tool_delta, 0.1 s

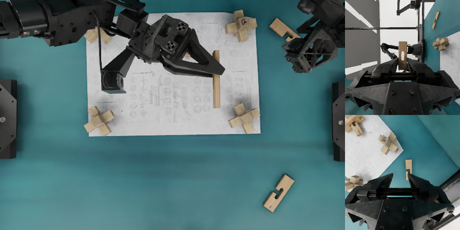R 267 625 184, -33 91 25, 69 5 72, 48. L 65 464 85, 86 0 -50, 0 100 0, 27. Camera 698, 0 100 2, 100 0 0

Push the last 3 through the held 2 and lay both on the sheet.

R470533497497479491501 L500500500500500500473
